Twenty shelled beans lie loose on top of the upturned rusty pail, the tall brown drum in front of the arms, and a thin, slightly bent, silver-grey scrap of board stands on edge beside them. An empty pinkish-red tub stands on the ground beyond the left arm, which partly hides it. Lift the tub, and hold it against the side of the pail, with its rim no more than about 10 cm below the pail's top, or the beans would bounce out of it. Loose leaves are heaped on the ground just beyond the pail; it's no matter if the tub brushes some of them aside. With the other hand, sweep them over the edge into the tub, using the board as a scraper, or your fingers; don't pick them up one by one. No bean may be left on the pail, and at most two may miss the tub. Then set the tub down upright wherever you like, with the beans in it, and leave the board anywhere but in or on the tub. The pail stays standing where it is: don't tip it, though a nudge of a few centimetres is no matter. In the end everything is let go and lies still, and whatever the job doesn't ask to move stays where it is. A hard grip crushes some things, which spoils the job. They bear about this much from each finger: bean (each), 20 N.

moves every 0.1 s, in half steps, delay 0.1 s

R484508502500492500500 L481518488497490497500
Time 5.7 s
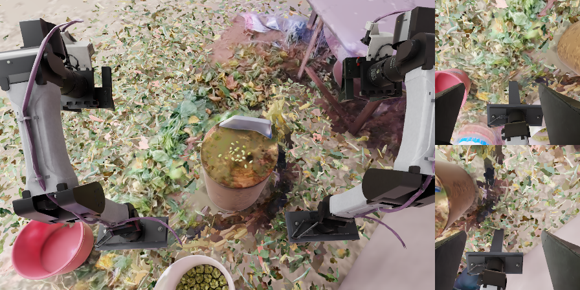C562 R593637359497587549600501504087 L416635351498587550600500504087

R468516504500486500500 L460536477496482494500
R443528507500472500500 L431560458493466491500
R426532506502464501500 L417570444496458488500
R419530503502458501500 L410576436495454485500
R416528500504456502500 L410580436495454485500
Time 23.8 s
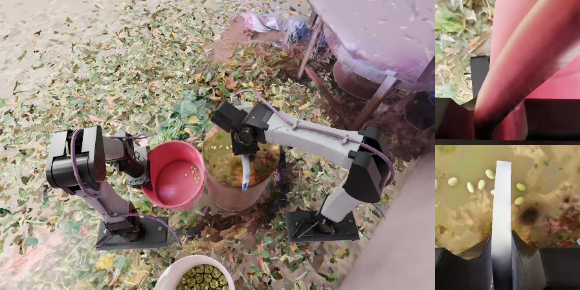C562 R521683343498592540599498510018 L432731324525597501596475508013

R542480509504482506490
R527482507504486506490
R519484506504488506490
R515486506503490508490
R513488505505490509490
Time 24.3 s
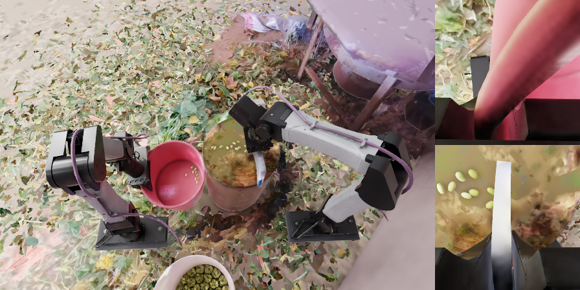C562 R529684344496592539599497516018 L432731324525597501596475507013

R511486505505492509490
R509486504506492507490
R509486504506492507490
R510486506506494507490
R505488504505494509490
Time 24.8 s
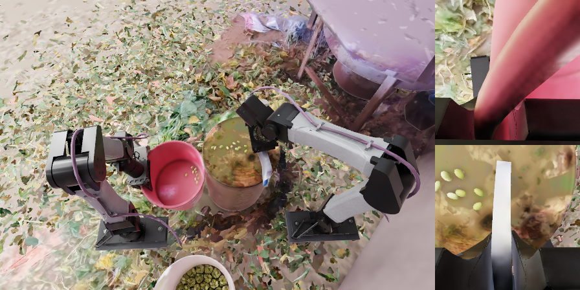C562 R532686345495592539598497519018 L432731324525597501596475507013

R498484504505496509490
R493486501505496509490
R493486501505496509490
R493490501506498507490
R500500500500500500490
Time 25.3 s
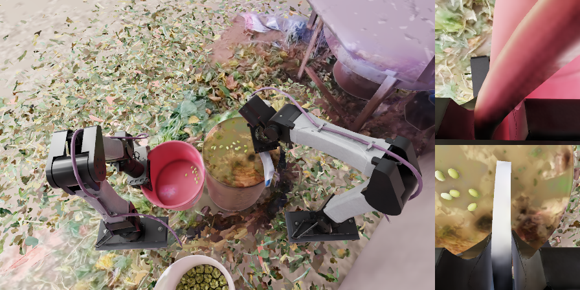C562 R533687345495592539598497520018 L432731324525597501596475507013

R500500500
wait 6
R493484512495492502490
R486474524490484504490
R478494528490482504490
R470518526494482508490
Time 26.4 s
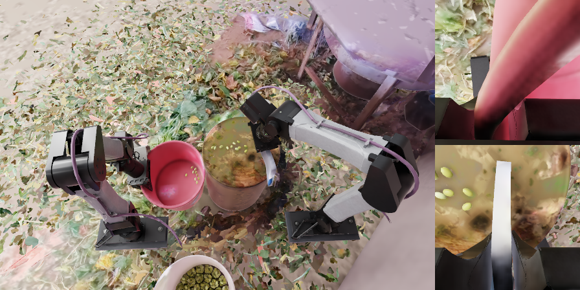C562 R534687347495594534597497523018 L432731324525597501596475507013

R473532513497486507490
R483534504496492505490
R488530493496494500490
R482524490
R470516490
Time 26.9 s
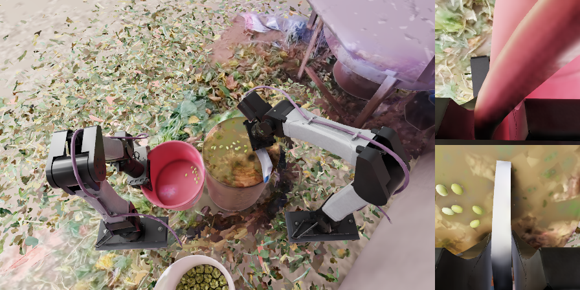C562 R531692349491594533596500527018 L432731324525597501596475507013

R460518486
R445518481
R433514479
R421512476494500504490
R413510470492502508490
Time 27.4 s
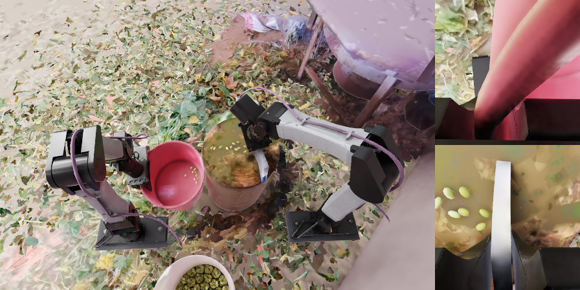C562 R526692349495593537596494528018 L431731324525597501597475507013

R412506468491502511490
R412508466491502511490
R412506466491502511490
R415510465492502510490
R407510463492502510490
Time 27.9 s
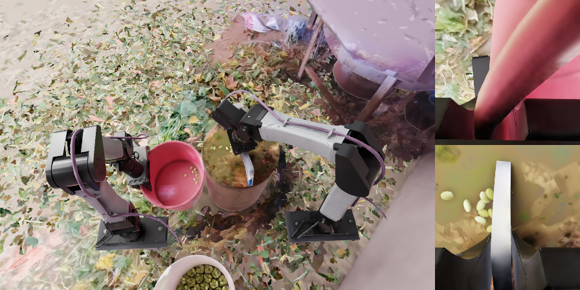C562 R515692346494593536596495528018 L431731324525597501597475507013

R400512460492502510490
R390512456492502510490
R387506455490502509490
R391508455490502509490
R391508455492504510490
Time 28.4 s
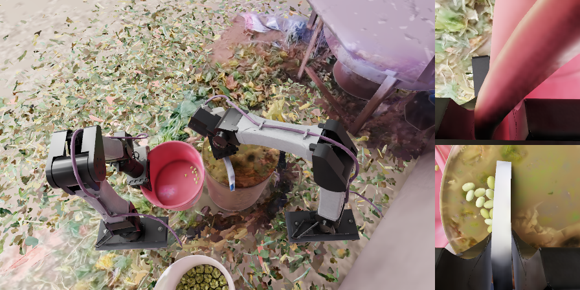C562 R499692342494593536596495529018 L431731324525597501597475508013

R391508455494504510490
R389500454494504508490
R416504463494502508490
R429486468494502508490
R436462471495504507490
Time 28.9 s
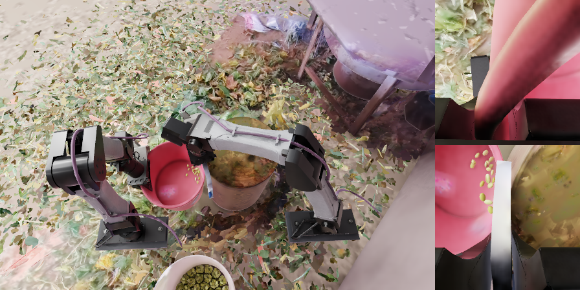C562 R484693336494594533596496529018 L432731324525597501596475508013

R458438482497502507490
R482424492502502512490
R520440510502500512490
R545454523502500510490
R563454531502500510490
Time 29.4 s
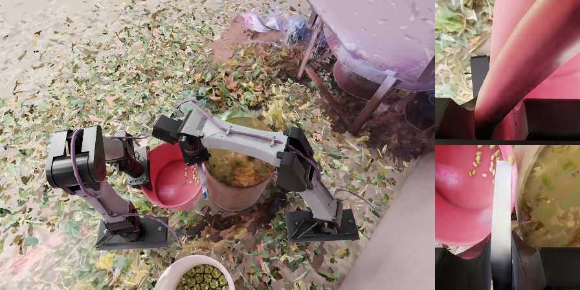C562 R483688335495595531596496528018 L432731324525597501596475508013

R572450541502498510490
R573456539502496510490
R570462534501494507490
R569464531501494507490
R569466531501492507490
